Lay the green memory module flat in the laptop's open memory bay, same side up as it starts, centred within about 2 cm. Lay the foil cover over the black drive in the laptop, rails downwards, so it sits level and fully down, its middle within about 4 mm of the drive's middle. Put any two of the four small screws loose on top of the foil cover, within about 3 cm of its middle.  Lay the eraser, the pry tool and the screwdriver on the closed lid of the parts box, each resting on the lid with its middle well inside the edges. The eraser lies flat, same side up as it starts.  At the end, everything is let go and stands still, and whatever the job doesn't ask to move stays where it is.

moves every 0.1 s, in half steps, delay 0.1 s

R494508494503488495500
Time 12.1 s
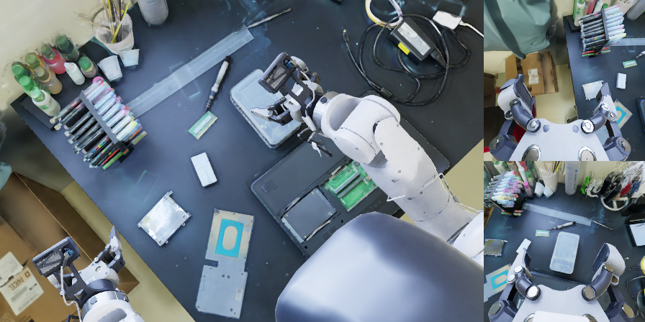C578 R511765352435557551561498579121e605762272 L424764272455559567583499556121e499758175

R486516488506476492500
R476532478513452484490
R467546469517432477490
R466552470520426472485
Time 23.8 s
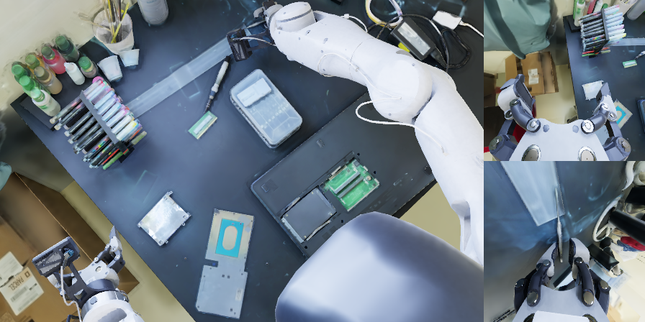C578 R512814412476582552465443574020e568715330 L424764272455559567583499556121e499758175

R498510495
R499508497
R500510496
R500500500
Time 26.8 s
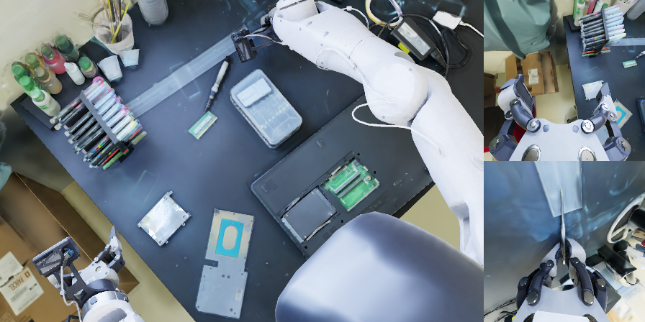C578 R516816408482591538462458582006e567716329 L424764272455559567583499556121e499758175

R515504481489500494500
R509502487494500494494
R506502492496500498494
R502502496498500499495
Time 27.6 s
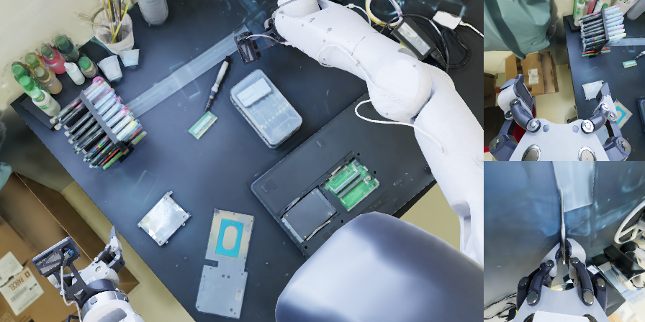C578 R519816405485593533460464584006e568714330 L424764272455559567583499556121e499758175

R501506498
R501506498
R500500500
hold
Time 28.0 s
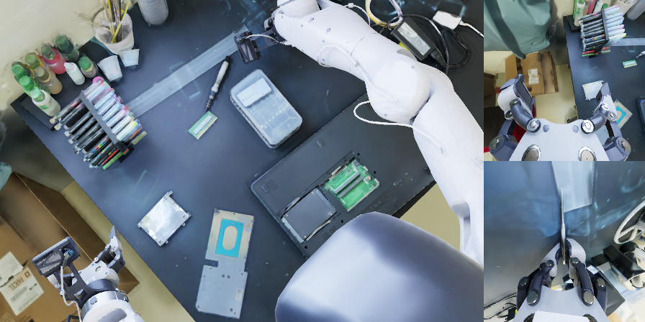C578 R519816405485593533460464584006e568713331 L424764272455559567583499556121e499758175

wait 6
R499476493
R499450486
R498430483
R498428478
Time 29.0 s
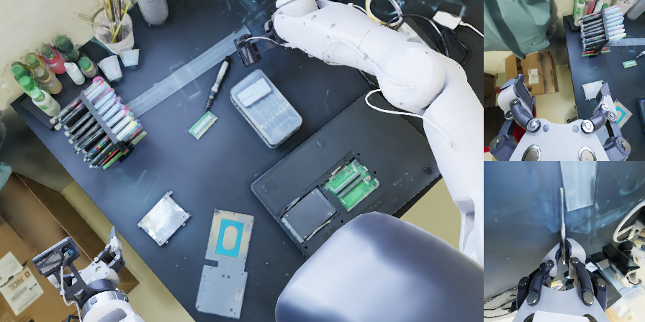C578 R519811402487594532459465584006e572708333 L424764272455559567583499556121e499758175

R497456485
R496480498
R500494504
R499494506
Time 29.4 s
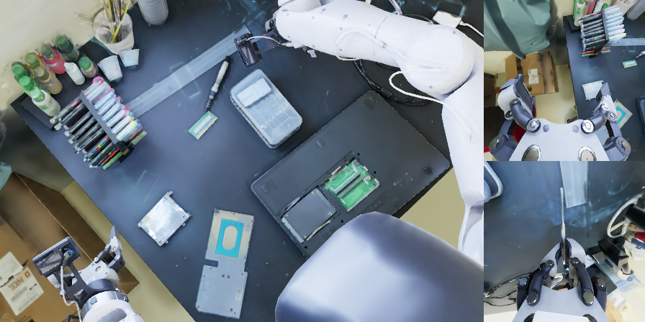C578 R519805399486594532459465584006e578701336 L424764272455559567583499556121e499758175

R499494506
R499494506
R497496505
R498498504
hold
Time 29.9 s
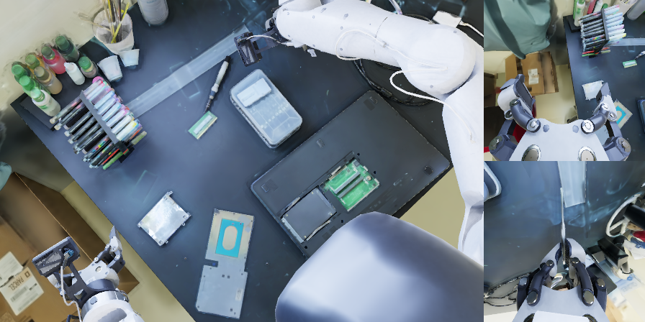C578 R519804400486593533460464584006e578700336 L424764272455559567583499556121e499758175

hold
hold
R498484495
R499466488
R500460454494496499495
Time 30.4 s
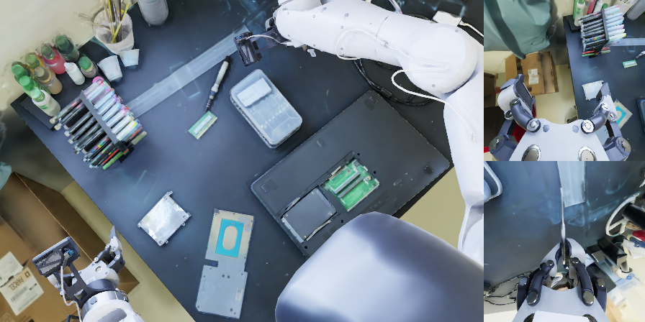C578 R519802399486593533459464584006e579699337 L424764272455559567583499556121e499758175

R501464421490492497495
R502478387486486492495
R503490372482482491495
R502498365482482491495e535494503
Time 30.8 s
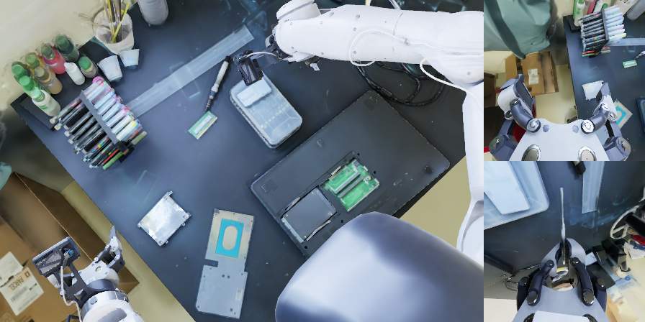C578 R519797382488596525453472584006e586692338 L424764272455559567583499556121e499758175

R505500364482482491495e530502500
R503506363480480491495
R505510364479480489495
R502518408488488493495
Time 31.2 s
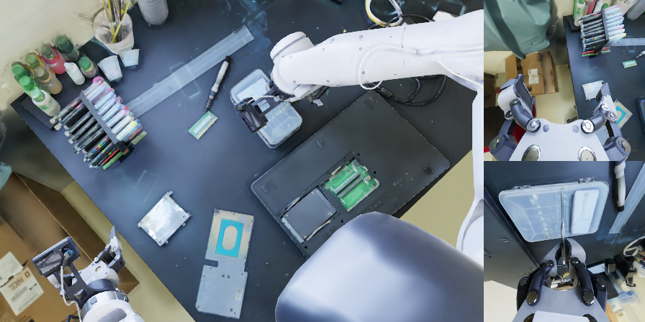C578 R520797355493599511441487580006e590692338 L424764272455559567583499556121e499758175

R499530443496494498495
R503534474
R506534485
R504518497498500499514e501518498
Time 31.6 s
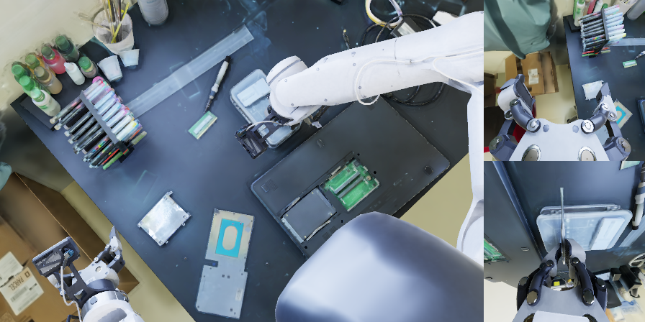C578 R519802345494600507438490578006e588693338 L424764272455559567583499556121e499758175

R504508500498500499513e504512500
R503502499500500500510
R504502500
R503502499
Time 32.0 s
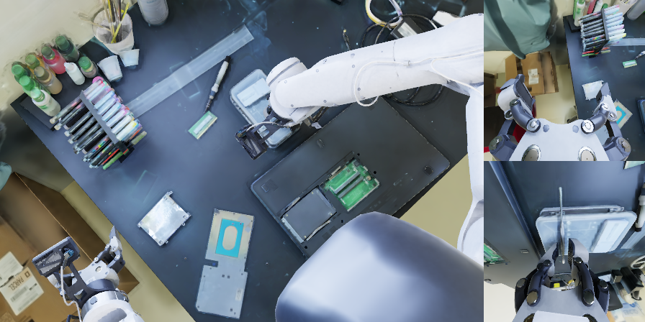C578 R519803345494600507438490578017e588695338 L424764272455559567583499556121e499758175

R503502499
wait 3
R500482500
R499460502
R493414505
R489380508501498503500
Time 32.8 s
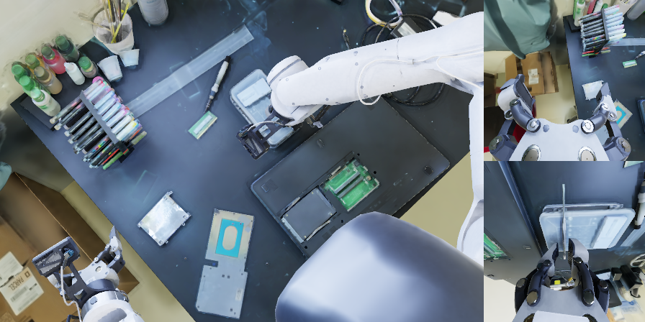C578 R521799344495600507438492578017e590693338 L424764272455559567583499556121e499758175

R471378528504494505500
R458394544506492506500e504472497
R435450570512476507500e472502501
R417500587519462508500
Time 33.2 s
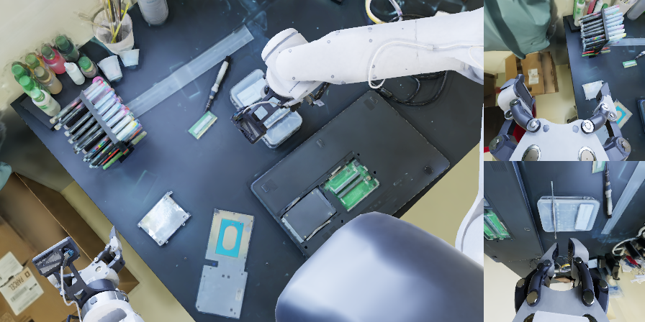C578 R515778351493599510432488573017e591686338 L424764272455559567583499556121e499758175

R418542585518462505507
R417554583515466506507
R421566580516464504507
R423574576518460505500
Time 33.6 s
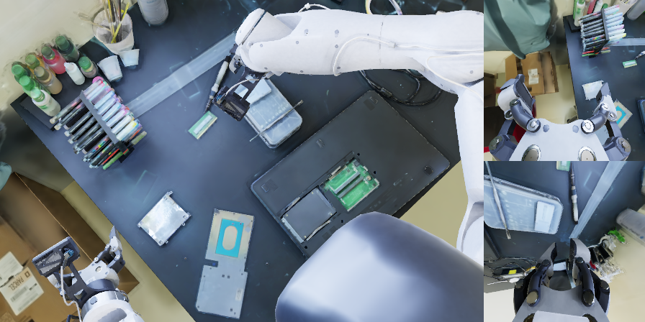C578 R498785370484597520416476549024e578693337 L424764272455559567583499556121e499758175

R445594552511476501500
R467608532503494499500
R484592509
R494568499
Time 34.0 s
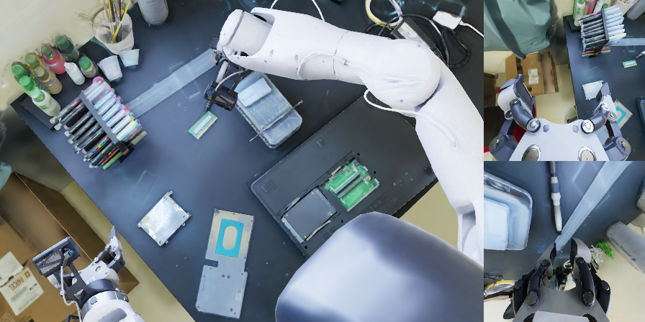C578 R489802380479595523411472535026e563704331 L424764272455559567583499556121e499758175

R496534498
R498512499
hold
hold
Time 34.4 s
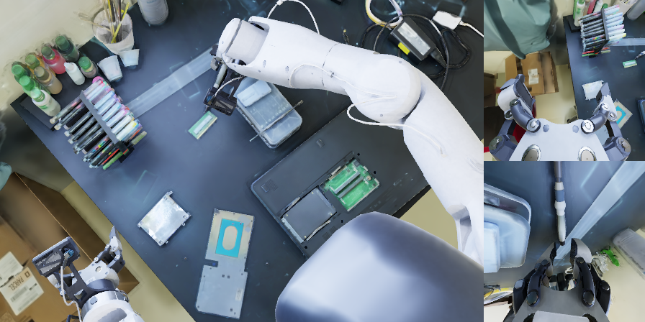C578 R488809380479595523410472535026e559710328 L424764272455559567583499556121e499758175

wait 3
R496512500
R495528502
R498534499
R499530497
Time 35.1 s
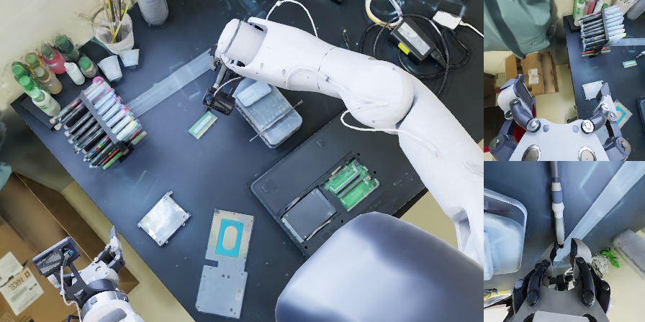C578 R488812380479595523411472535026e557712326 L424764272455559567583499556121e499758175

R500518500501498498489
R501512498501498498489
R501506498500500500484
R501504498500500500490
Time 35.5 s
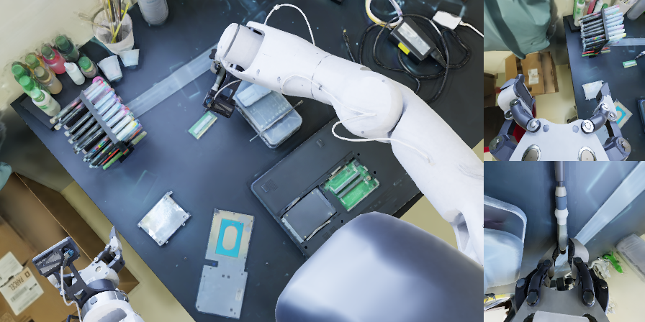C578 R487815380479595523410472534014e554715323 L424764272455559567583499556121e499758175

R500502500500500500494
R500502500500500500494
R501502498500500500494
R503476490
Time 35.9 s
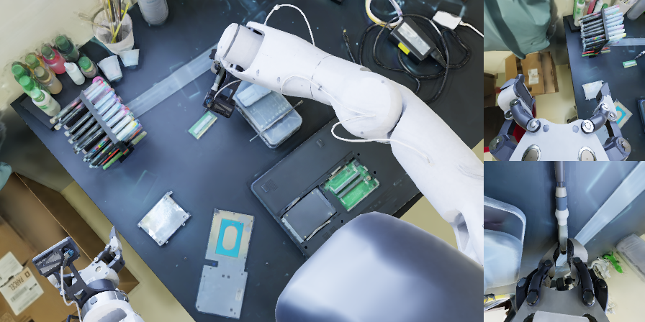C578 R487815381479595523410472534014e555714324 L424764272455559567583499556121e499758175

R506452485
R506434480
R511432476
R506458480
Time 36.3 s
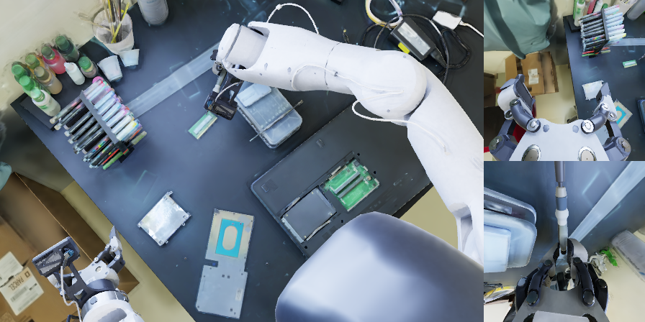C578 R489807377480595524410472534014e561707330 L424764272455559567583499556121e499758175

R500480496e508480506
R499494502
R499496502
R496496500
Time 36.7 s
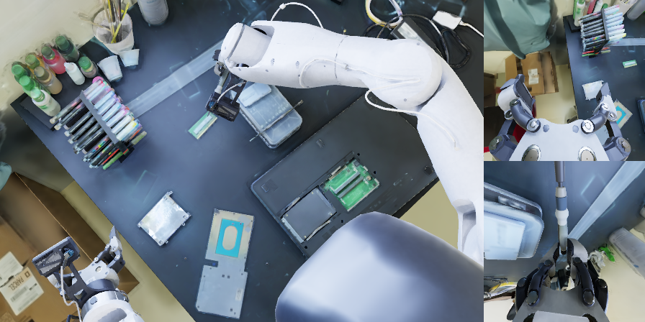C578 R490804375479595523410472534014e565703332 L424764272455559567583499556121e499758175

R496496500
R497496501
hold
hold
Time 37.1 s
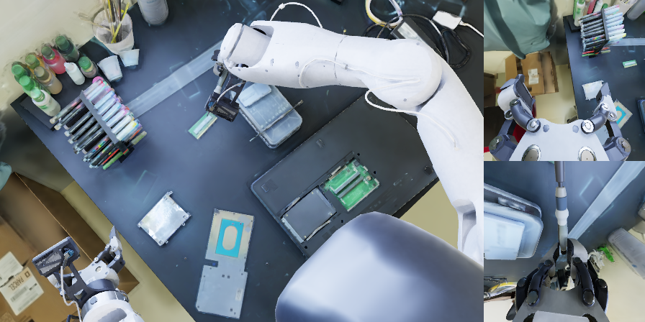C578 R489803375479595523410472534014e565703332 L424764272455559567583499556121e499758175

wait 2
R505482498498502499490
R512464495
R534460484499512497490
R555470473496520495490
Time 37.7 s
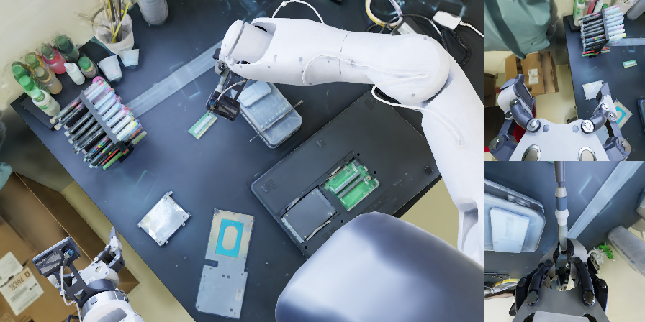C578 R491799374481595523411473536013e568700334 L424764272455559567583499556121e499758175

R591486453489536487490
R614492443487554482490e564480516
R611500442485558481490e551484511
R602504450487556482490
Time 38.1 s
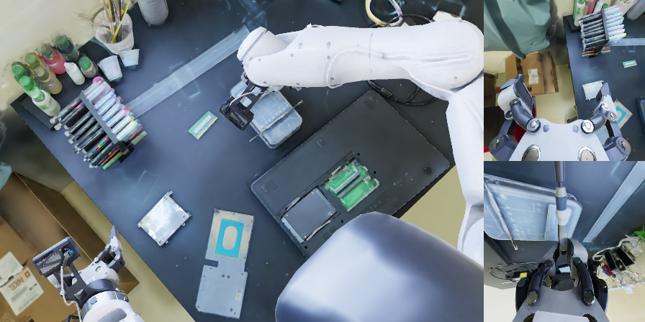C578 R510796364497598519424485564013e579697337 L424764272455559567583499556121e499758175

R573518466492532489490
R549530476497506496490
R527536487
R515536492
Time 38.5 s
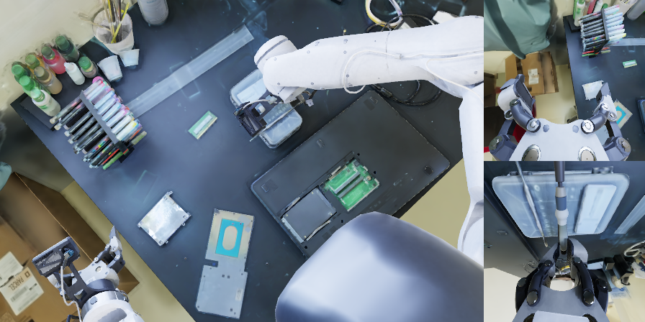C578 R522800358506599515437492577013e585697338 L424764272455559567583499556121e499758175

R505520498500502500515
R504508497501500498514
R501502498501500498512
hold
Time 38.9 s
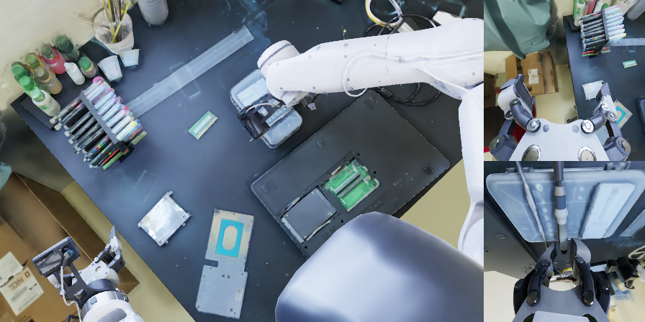C578 R523803358506599515437492577026e585698338 L424764272455559567583499556121e499758175

hold
R503502499
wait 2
R501482498
R498460499
R492412502498500504500
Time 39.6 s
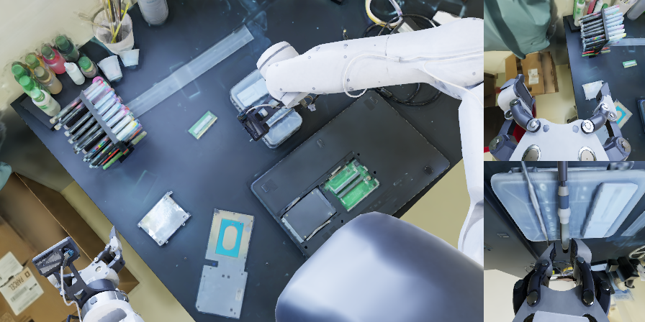C578 R524800357507599515437493578027e586696338 L424764272455559567583499556121e499758175

R487376502
R463378501498500508500
R442398494495500509500
R409462483487500516512
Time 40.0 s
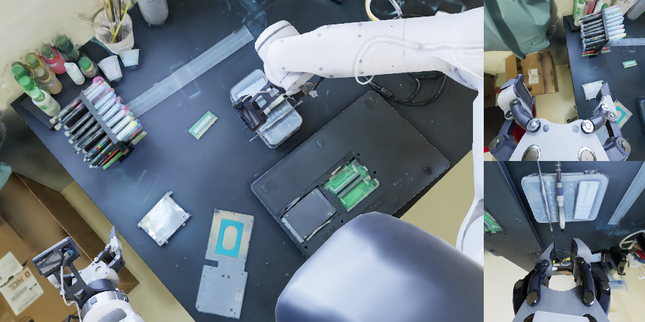C578 R520781356505599511438494578027e588690338 L424764272455559567583499556121e499758175

R383512478478500524512e439536495
R383554469474502523516e428560491
R384568467477502522510
R386578466477500522516
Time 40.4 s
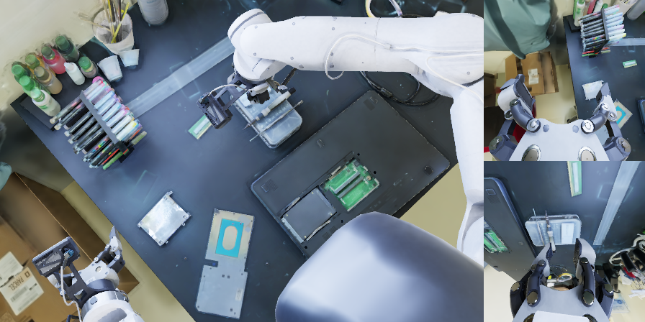C578 R498784352490599497439496580043e577695336 L424764272455559567583499556121e499758175

R390582468474502523512
R422600476482502513508
R448614483494502503500
R475594487
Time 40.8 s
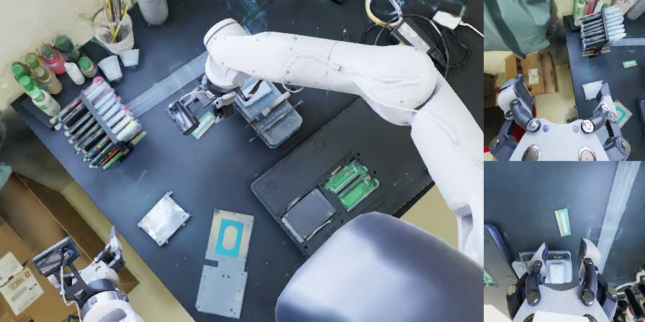C578 R479801347477596484440499580057e561708329 L424764272455559567583499556121e499758175

R493568487
R501534498
R503512499
hold
